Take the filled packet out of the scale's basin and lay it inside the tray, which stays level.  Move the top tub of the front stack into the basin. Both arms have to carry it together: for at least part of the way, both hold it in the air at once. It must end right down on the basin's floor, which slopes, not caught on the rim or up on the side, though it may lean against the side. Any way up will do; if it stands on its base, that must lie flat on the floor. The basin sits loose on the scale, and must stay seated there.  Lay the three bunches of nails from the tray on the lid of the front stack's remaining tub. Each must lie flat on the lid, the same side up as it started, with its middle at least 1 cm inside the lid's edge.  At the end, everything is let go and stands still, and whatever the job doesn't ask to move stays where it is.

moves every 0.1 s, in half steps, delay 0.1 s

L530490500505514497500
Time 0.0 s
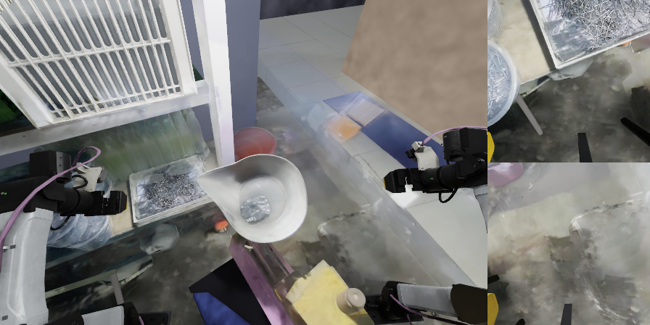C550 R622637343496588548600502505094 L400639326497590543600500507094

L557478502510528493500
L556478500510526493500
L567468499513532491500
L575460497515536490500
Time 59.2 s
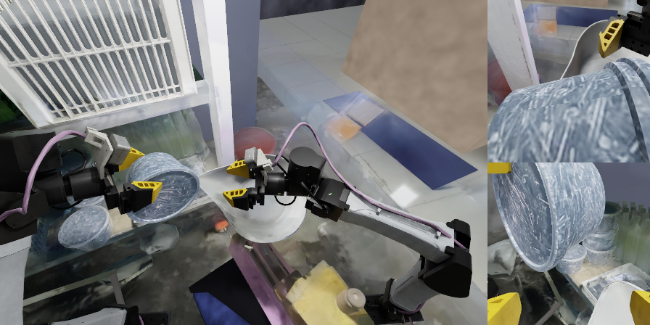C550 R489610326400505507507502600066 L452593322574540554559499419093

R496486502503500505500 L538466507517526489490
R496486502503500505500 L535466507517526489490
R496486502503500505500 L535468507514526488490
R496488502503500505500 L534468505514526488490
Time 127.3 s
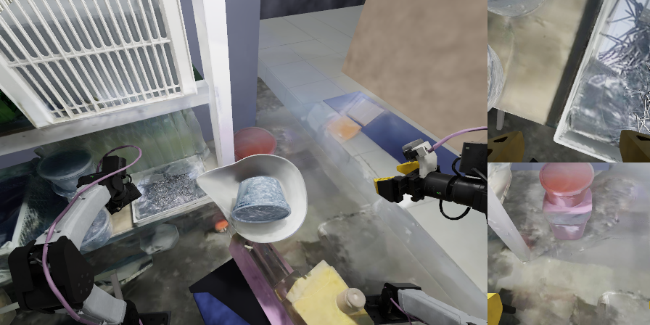C550 R598618338460559570587501549089 L389677353468590529570502571057

L532500558510488506500
L534498561511486508500
L543498574511486508500
L539500557510490506500
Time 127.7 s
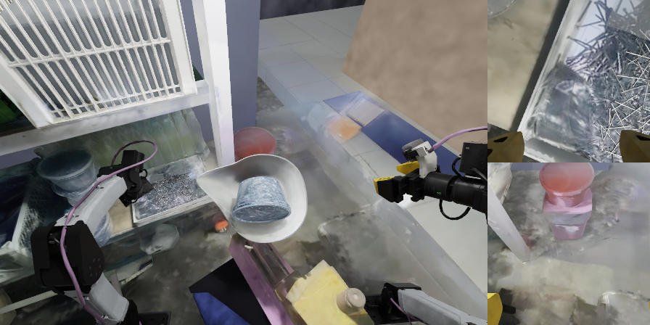C550 R598618338460559570587501549089 L396680362465589530568502574057

L538504552507488505500
L537504553507486505500
L543504570508486507500
L536506551506490508500
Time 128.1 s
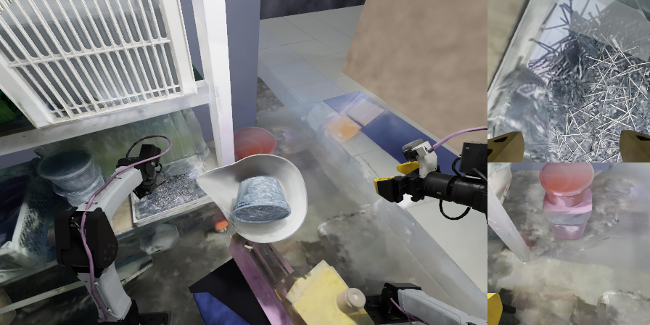C550 R598618338460559570587501549089 L404682371463588531565501576057

L537510546505490506500
L536512547505488506500
L541512557506488508500
L535514545504490507500
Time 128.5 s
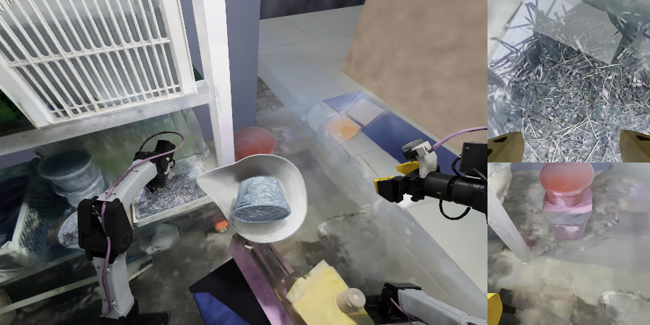C550 R598618338460559570587501549089 L411685380461587531563500578057

L532516531502492508500
L521514523502492508500
L516512523504492507500
L516512521504492507500
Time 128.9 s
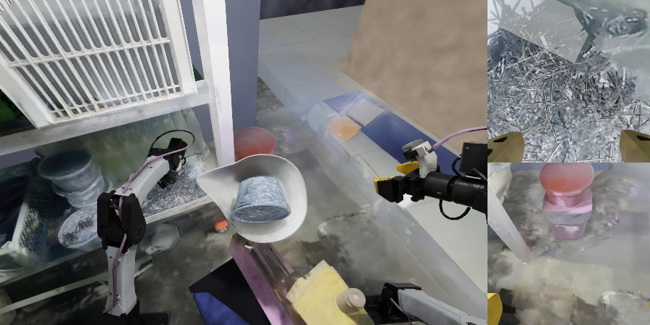C550 R598618338460559570587501549089 L417688386459586531561500579057

L514512518503494505500
L511508517503494505500
L509506513503494505500
L509504513504496507500
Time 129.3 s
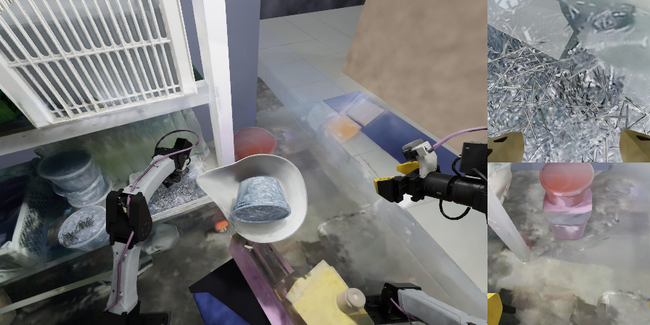C550 R598618338460559570587501549089 L420691389458585531560500580057

L510506511504496507500
L511506512503496505500
L506502511503496505500
L502500508503496505500
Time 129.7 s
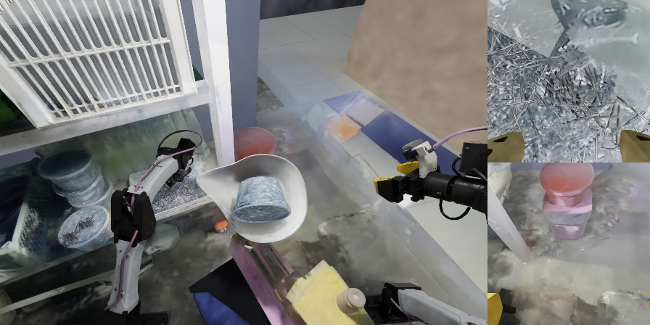C550 R598618338460559570587501549089 L422692391457585531559500581057

L498498501501498506500
L499496503
L499496503
L499496503
L499498503
L499498503
L499498503
L499498503
L499498503
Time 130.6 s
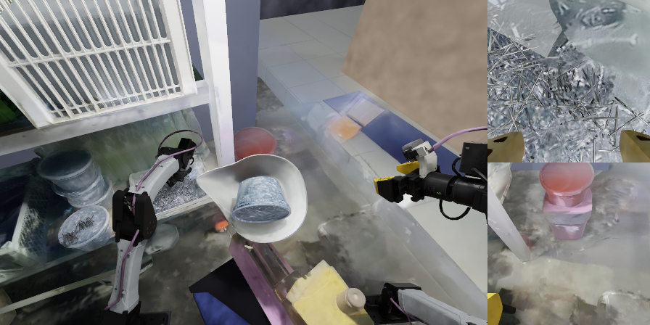C550 R598618338460559570587501549089 L422692391456585531558500581057

hold
hold
hold
hold
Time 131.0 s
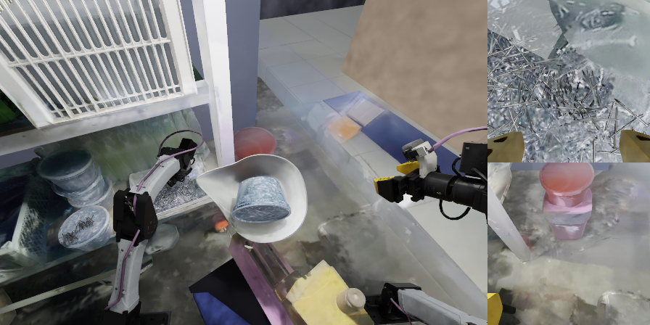C550 R598618338460559570587501549089 L422692391455584531558501581057

hold
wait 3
L484522508494502492494
L469542518491506487494
L467564519487508484500
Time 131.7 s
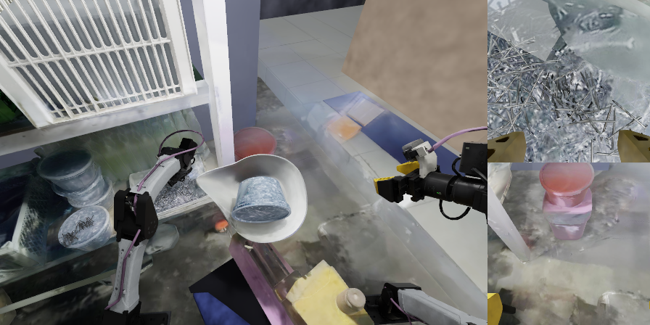C550 R598618338460559570587501549089 L421693392455584531558501581053

L465572516486508482500
L480552513490508485500
L501540511495510487500
L507530510499508489500
